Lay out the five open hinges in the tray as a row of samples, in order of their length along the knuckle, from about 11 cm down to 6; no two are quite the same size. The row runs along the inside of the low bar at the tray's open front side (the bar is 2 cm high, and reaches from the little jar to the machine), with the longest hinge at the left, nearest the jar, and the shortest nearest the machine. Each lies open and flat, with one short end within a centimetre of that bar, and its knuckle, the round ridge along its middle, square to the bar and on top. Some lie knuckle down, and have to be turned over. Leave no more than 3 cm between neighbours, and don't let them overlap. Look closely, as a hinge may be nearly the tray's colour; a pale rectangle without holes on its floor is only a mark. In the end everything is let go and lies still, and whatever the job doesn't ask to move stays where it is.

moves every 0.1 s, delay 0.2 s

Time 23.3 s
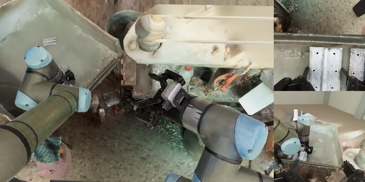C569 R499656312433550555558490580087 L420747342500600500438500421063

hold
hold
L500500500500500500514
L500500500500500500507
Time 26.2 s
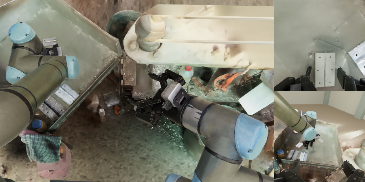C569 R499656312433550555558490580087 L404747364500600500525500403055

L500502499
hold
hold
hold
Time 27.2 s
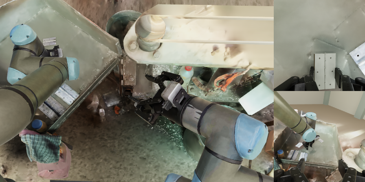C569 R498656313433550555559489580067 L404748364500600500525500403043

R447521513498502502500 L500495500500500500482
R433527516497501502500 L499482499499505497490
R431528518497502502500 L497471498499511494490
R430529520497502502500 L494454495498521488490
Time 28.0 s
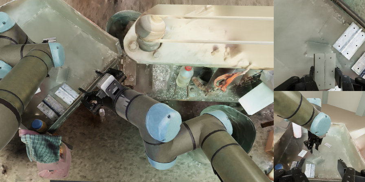C569 R455673325433550555562496578067 L402728360518598492491494401043

R433531525498502502500 L490453488496537479490
R434532527 L492466490496531482490
R435533528 L493474492496526485490
R438533530 L495485495498514492490
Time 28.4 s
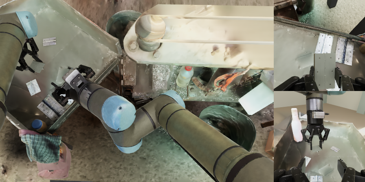C569 R430684335434550556564500577067 L398710356536590474446497416043

R440535531 L496489497499506496490
R450530529 L498496498
R459526525 L499497499
R475517517
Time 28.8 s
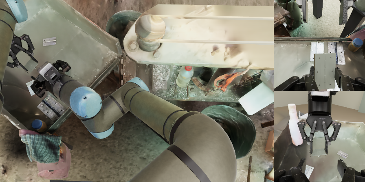C569 R408696346434550556564500577067 L397706354539586467436500423043

R483513512
R493506505
R496503502
hold
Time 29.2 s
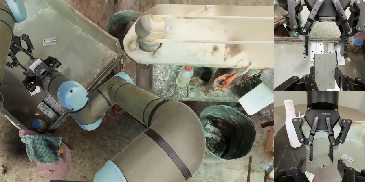C569 R401701352434550556564500577067 L397706354539586468436500423043

hold
R500501500499500500460
R500501501499500500460
R499500501500500500460
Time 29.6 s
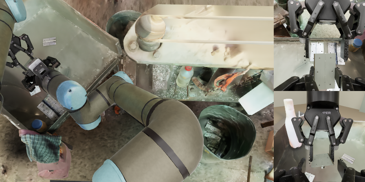C569 R401701352434550556564500577066 L397706354539586468436500423043

R500499501500500500476
R500499500500500500481
R500500500500499500481
R500499500500499500481
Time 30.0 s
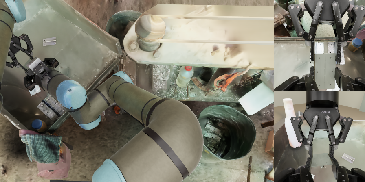C569 R401702352434550555564500577044 L396706355539587468436500423043

R500499500 L500499500500500500524
R500500499 L500499500500500500524
R500500499506496495490 L500499500500500500524
R500499500512491490490 L500499500500500500515
R500499500525482480490
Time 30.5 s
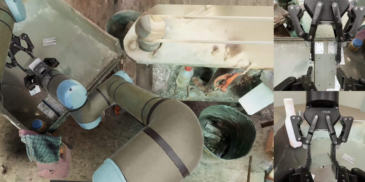C569 R401702352434550555563498578044 L396706354539586468436500423065

R500499500533475473490
R500498500541469467490
R500500500543468465490
R500499500545467464490
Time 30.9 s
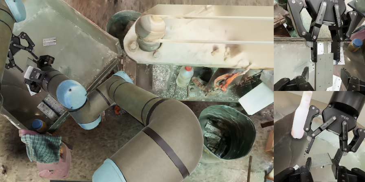C569 R401702352434550555531452582044 L396706354539586468436500423067

R500499500545467463490
R500500499544467463490
R500501499544467463490
R500499500544467464490
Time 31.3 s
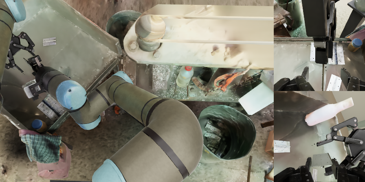C569 R401702352434550555469414541044 L396706354539586468436500423067

R500499500544467464490
R500500500544467464490
R500500499544467464490
R500501499537472469490
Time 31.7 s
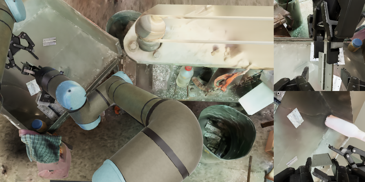C569 R401701352433550555429436472044 L396706354539586468436500423067

R500501499531477474490
R500501500520485483490
R500500500514490489490
R500501500505496495490
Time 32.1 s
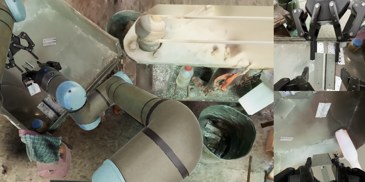C569 R401701352433550555430482431044 L396706354539586468436500423067

R500501500502498498490
hold
hold
hold
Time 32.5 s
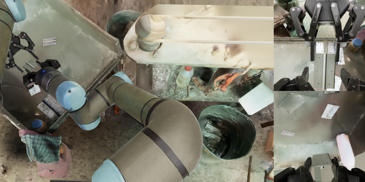C569 R400702352433550555432488428044 L396706354539586468436500423067

hold
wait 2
L500500500500500500460
L501500500500500500460
L501500500500500500460
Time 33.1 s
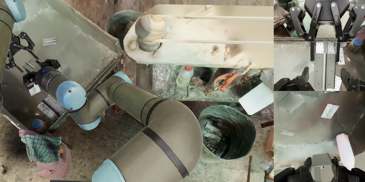C569 R401702352433550555432488428044 L396706354539586468436500423066

L500500500500500500475
R500500500500500500523 L500501500500500500482
R501500500500500500523 L500501500500500500482
R508494494500500500523 L500501500500500500482
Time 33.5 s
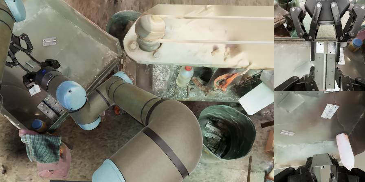C569 R400701352433550555432488428044 L396706355539587468436500423043

R515489488500500500514
R531476477
R543469472
R555463468 L506505500501500502490
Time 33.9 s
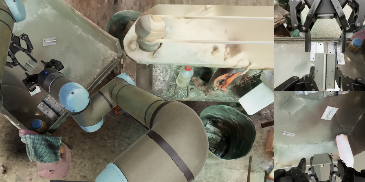C569 R406699348434551555432488428067 L396706355539587468436500423043

R559463468 L511510500503500504490
R563464469 L523519500506500507490
R565465471 L529525500508500509490
R566466473 L537531500509500511490
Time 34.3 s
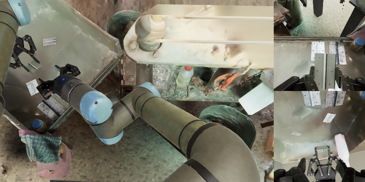C569 R427686336433550555432488428067 L400709355535589471436500423043

R567467474 L538532501510500512490
R567468475 L540533501510500513490
R568469476 L539533501510500513490
R568469477 L539533500510500512490
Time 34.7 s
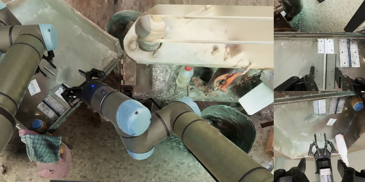C569 R452675326433550555432488428067 L414721355521596483436500423043

R569470478 L539533500510500512490
R569471480 L533528501509500510490
R569472480 L527523501507500509490
R559475484 L517515501505500505490
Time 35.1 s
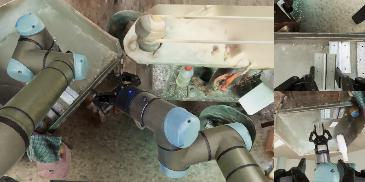C569 R477664318433550555432488428067 L428734355505600495436499423043

R549479486 L513511500503500504490
R532486491 L505505500
R522490494 L503503500
R508495497
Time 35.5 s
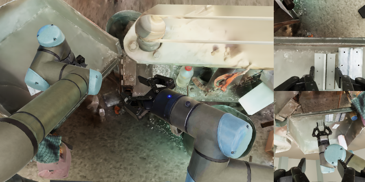C569 R496657313433550555432488428067 L433738355500600500436500423043

R503496499
R499498499
hold
hold
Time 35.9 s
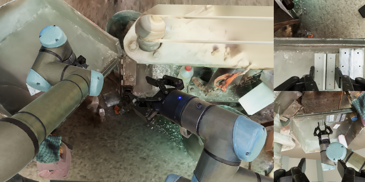C569 R499656313433550555432488428067 L433738355500600500436500423043

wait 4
L501507499
L503515497500499500490
L503522496
L503522497500498500490
L501516499
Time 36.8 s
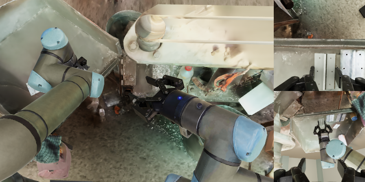C569 R499656312433550555432488428067 L434742354500600500437500422043

L500511499
L500505499
L500502499
hold
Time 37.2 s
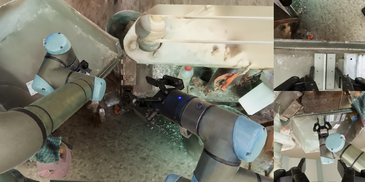C569 R499656312433550555432488428067 L434747354500600500438500422043

hold
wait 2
L500499500500500500514
L500499500500500500507
L500495501500500500507
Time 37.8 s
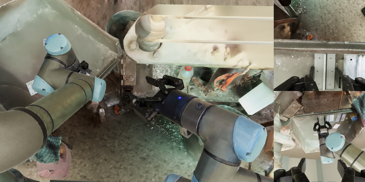C569 R499656312433550555432488428067 L434747354500600500438500422043

L500492501
L490484500500502500500
L480479499500505500500
L459475498500510500506
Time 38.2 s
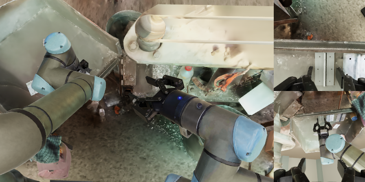C569 R499656312433550555432488428067 L434745354500600499437499422050

L446476497500513500506
L433480496500515500506
L431485496500516500500
L429491496500516500500
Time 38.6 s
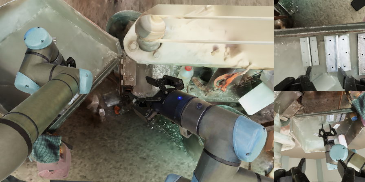C569 R499656312433550555432488428067 L416736353500600499427499432056

L429495496500516500500
L439499496500514500500
L450500496500512500500
L468501497500507500500
